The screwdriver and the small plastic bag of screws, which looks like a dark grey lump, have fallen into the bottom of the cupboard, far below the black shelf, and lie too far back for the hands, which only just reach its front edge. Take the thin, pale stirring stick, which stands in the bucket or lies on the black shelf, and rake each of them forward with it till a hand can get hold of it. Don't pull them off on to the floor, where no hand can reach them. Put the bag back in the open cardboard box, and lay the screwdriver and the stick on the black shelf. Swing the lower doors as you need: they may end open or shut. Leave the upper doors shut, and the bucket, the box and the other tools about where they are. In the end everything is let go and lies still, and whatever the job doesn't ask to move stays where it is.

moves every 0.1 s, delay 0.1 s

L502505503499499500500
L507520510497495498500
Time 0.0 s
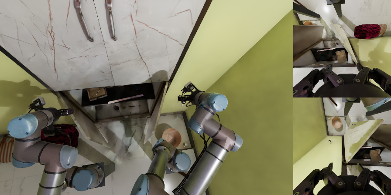C567 R581699338492587548401500483088 L401699311495588548401501488088

L515542519495490497500
L524567528492484496500
L532589532490478496500
L537604531490474497500
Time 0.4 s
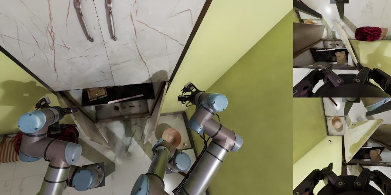C567 R581699338492587548401500483088 L404707314494589544402503481088

L539610525490473498500
L537607518491473499500
L532595511493477500500
L524573505495482501500
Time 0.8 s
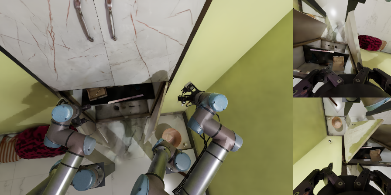C567 R581699338492587548401500483088 L413732321487593534409502460088

L516549502497488501500
L509529500499493501500
L505515500499496501500
L502507500
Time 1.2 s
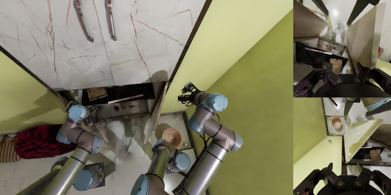C567 R581699338492587548401500483088 L418747322483594530414500448088

L501503500
hold
hold
hold
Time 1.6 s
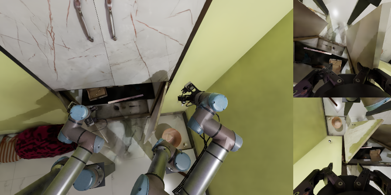C567 R581699338492587548401500483088 L418748322482594529415500448088

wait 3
L496500497
L491500493
L488500490
L485500488
L486500488
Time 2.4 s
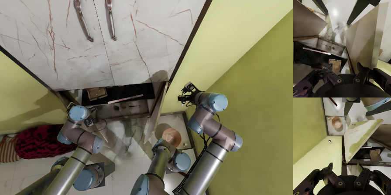C567 R581699338492587548401500483088 L417748321482594529415499448088

L486500488
L487500488500502500500
L488500487500503500500
L487500486500504500500
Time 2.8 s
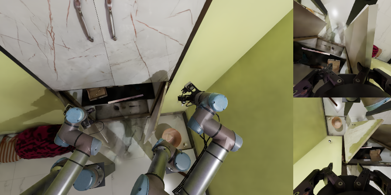C567 R581699338492587548401500483088 L413748318482594529415499448088

L486500484500505499500
L486500483500505499500
L485500483500506499500
L485500483501506500500
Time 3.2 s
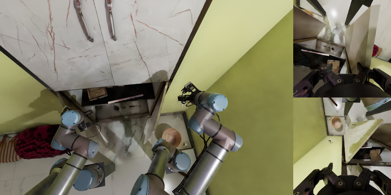C567 R581699338492587548401500483088 L409748314483594530412500452088

L485500483501506500500
L484500483501507500500
L483500483500507500500
L483500484500507500500
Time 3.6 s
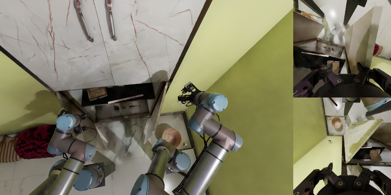C567 R581699338492587548401500483088 L406748310485594531410500456088

L482500484500506500500
L482500485500506500500
L482500485500506499500
L481500485500506499500
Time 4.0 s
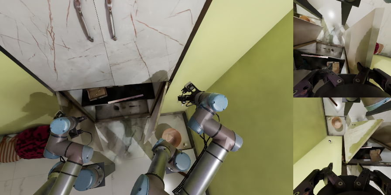C567 R581699338492587548401500483088 L401748306486594531408499462088

L481500486500507499500
L481499486500506500500
L480499487500507500500
L480499487501506500500
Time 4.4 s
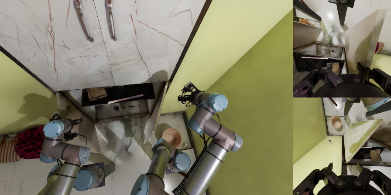C567 R581699338492587548401500483088 L397748303488594532406500466088

L480500488501506500500
L485500491501505500500
L486500492500505500500
L487500492500504500500
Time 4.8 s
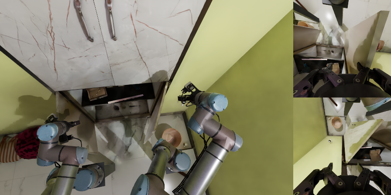C567 R581699338492587548401500483088 L393748300490594533404500471088

L486500493500504500500
L486500493500504500500
L488500494500504500500
L489500495500503500500
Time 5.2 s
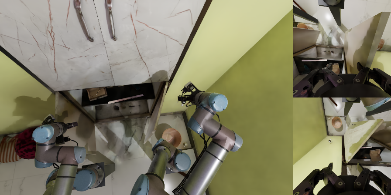C567 R581699338492587548401500483088 L389748299491594533403500474088

L490500495500503500500
L491500496
L491499496500503499500
L492499497
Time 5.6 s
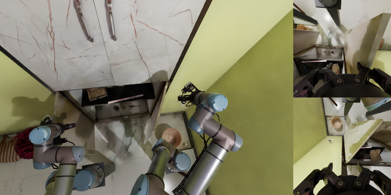C567 R581699338492587548401500483088 L387748297491594533403499476088

L492499498
L493498498501502500500
L493499498
L495499499
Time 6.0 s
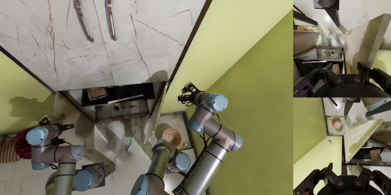C567 R581699338492587548401500483088 L385748297493594533402500478088

L495499499501502500500
L496500499
L496500498
L496500498
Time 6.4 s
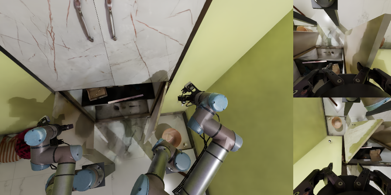C567 R581699338492587548401500483088 L384748296493594534402500480088

L496500498
L496500499500501500500
L496500499
L496500499
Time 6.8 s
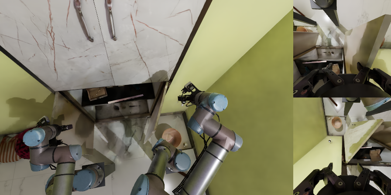C567 R581699338492587548401500483088 L383748296493594534402500480088

L496499499500502500500
L496499500
L496498500
L497498500
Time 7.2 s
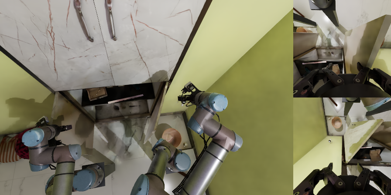C567 R581699338492587548401500483088 L382748295493594533402500482088

L497498500
L498498500
hold
hold
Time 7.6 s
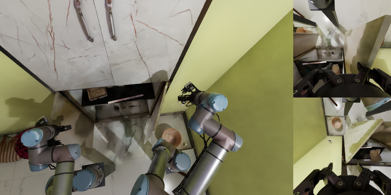C567 R581699338492587548401500483088 L381748295494594533402500482088

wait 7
L502502503500500499500
L508505510500498496500
L516510520500496492500
L527516533499493486500
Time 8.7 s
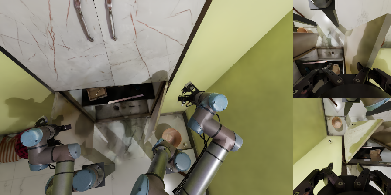C567 R581699338492587548401500483088 L382748297495594534402502481088

L538524546498490481500
L550531556496487476500
L561539564494484471500
L572547569491481468500
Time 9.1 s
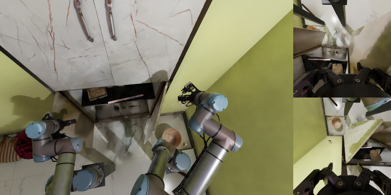C567 R581699338492587548401500483088 L391754308508594532405517473088

L581554570488479465500
L589561568484477463500
L595566563480476462500
L574552546484482471500
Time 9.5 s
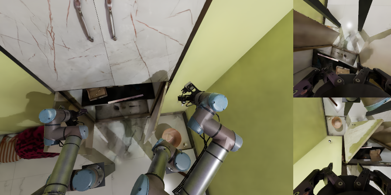C567 R581699338492587548401500483088 L408765323528592527418537457088

L576555539481482472500
L577557532478482472500
L583563528474481471500
L586567522471481470500
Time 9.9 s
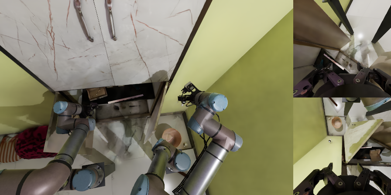C567 R581699338492587548401500483088 L430781335549585517440547435088

L584567515469481472500
L578564507469483474500
L570559501471485478500
L559551496474488481500
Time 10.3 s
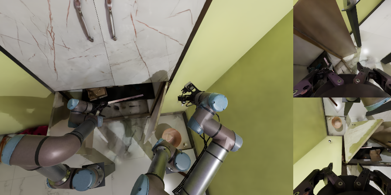C567 R581699338492587548401500483088 L448795338564576507460542418088

L547541494478491485500
L534530493484493490500
L521519495489496494500
L512511496494498496500
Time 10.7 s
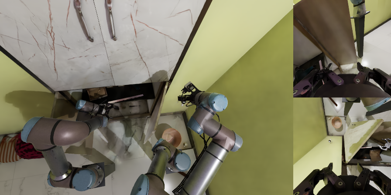C567 R581699338492587548401500483088 L460805337574567499472530409088

L507506498496499498500
L504503499
L502502499
hold
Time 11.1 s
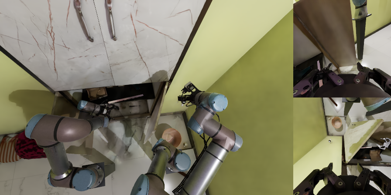C567 R581699338492587548401500483088 L462807337575566498474527407088

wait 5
L498503507500498500500
L491512526497492501500
L481525553493484502500
L468541580488476503500
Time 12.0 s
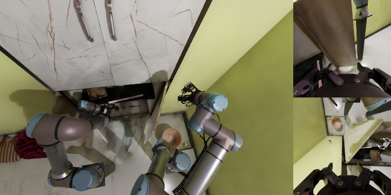C567 R581699338492587548401500483088 L461809340575566499477524406088

L455556599484468503500
L461548582487474502500
L454556585486471501500
L450559581486470500500
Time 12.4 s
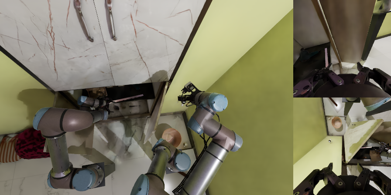C567 R581699338492587548401500483088 L453821361573568508499512401088

L449560576487471500500
L455551562489475500500
L468536542492483500500
L480522525495489500500
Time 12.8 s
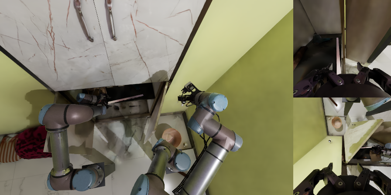C567 R581699338492587548401500483088 L443833377571569516519503402088

L489512513498494500500
L494506506499497500500
L496503503
L497501502
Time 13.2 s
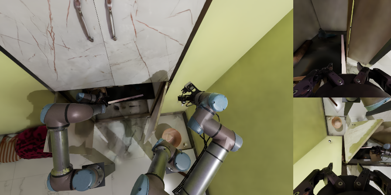C567 R581699338492587548401500483088 L439837381569569519526500403088

L498501501
hold
hold
hold
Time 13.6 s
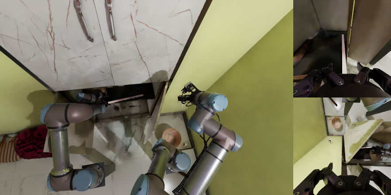C567 R581699338492587548401500483088 L439837381569570519527500404088

hold
L500503499500500500475
L500507499500500500475
L499509499500500500475
L499511499
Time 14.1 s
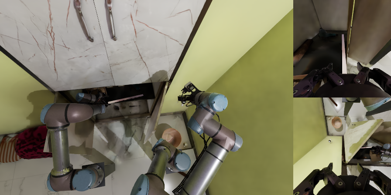C567 R581699338492587548401500483088 L439838381569570519527500404080

L499511500500500500466
L499511500500500500481
L499510500500500500483
L499509500500500500481
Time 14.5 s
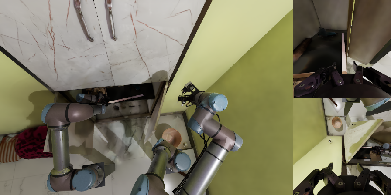C567 R581699338492587548401500483088 L439840381569570519527500404059

L500509500500500500488
L500508500
L500507500
L500506500
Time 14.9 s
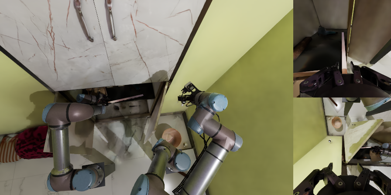C567 R581699338492587548401500483088 L438843381569570519527500404044

L500505500
L500505500
L500505500
L500505500
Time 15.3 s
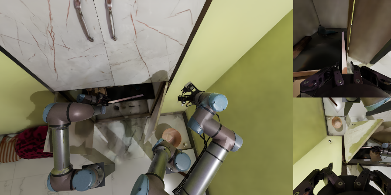C567 R581699338492587548401500483088 L438844381569570519527500404044

L500504500
L500504500
L500503500
L500503500
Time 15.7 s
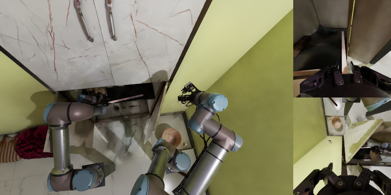C567 R581699338492587548401500483088 L438845381569570519527500404044

L500504500
L500504500
L500504500
L500504500
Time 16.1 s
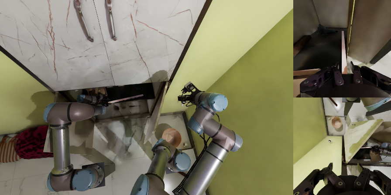C567 R581699338492587548401500483088 L438846381569570519527500404044

L500504500
L500503500
L500502500500500500460
L500501500500500500460
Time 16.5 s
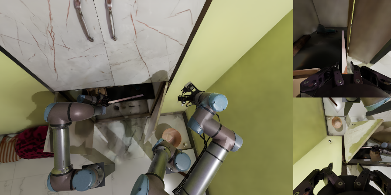C567 R581699338492587548401500483088 L438847381569570519527500404044

L500501500500500500460
L500501500
L501500500500500500465
L501500500500500500480
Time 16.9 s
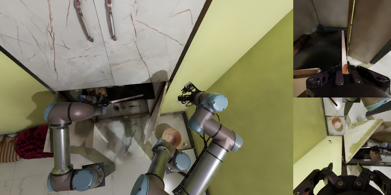C567 R581699338492587548401500483088 L438847381569570519527500404020

L501500500500500500482
L501500500500500500482
L500500500500500500482
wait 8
L502497496500498500490
L503493491500495499490
L504490486501493498490
L505487484501492497490
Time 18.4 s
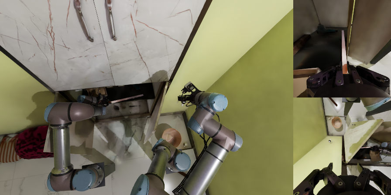C567 R581699338492587548401500483088 L439847379569569520529499404018

L504487485502492496490
L503486484503492495490
L502486483503491494490
L501487485503492494490
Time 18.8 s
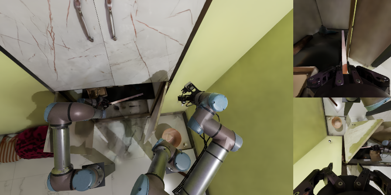C567 R581699338492587548401500483088 L440844376570567525535500406018

L498488483503491494490
L496489482503490493490
L495491483503491494490
L493491483503489494490
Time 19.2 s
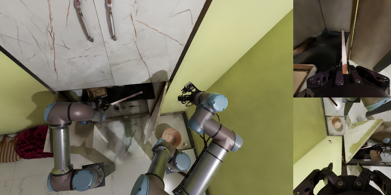C567 R581699338492587548401500483088 L439842372571563532541500409018

L491492482502487495490
L491493484502488496490
L489495484502485497490
L488497484502484498490
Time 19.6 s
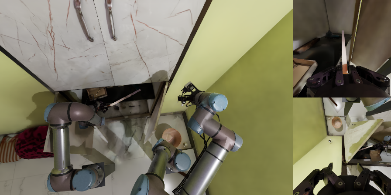C567 R581699338492587548401500483088 L438840368570559540550500413018

L488499485501484498490
L488501486501483499490
L489502486500482499490
L490504487500482500490
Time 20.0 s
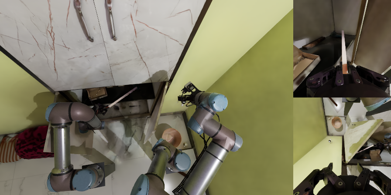C567 R581699338492587548401500483088 L435839365565558550561500421018

L492504489500484500490
L493505490499485501490
L494505491499486501490
L495505492498487501490
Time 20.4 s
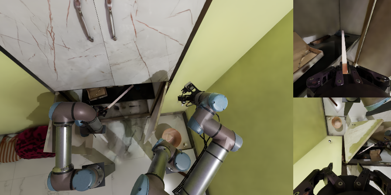C567 R581699338492587548401500483088 L433841362556558559572500431018

L495505493498488501490
L496506494498489502490
L497506494497490502490
L498506495497491502490
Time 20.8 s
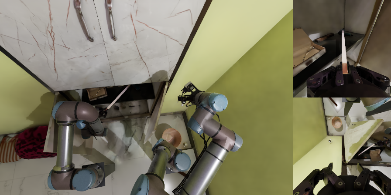C567 R581699338492587548401500483088 L432842360549560563579500438018

L498505495497492502490
L499504496498494502490
L499504497498495502490
L499504497497495502490
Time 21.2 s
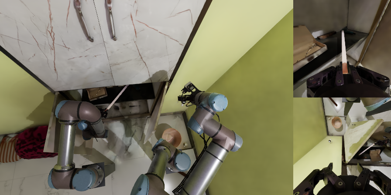C567 R581699338492587548401500483088 L431844359545562564582500443018

L500504498497496501490
L500504498497496501490
L500503498497496501490
L500502499498496501490
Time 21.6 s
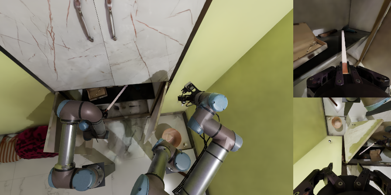C567 R581699338492587548401500483088 L431845358542565564584500446018

L500502499498497502490
L500501499498497502490
L500501499498497502490
L500501499498497502490
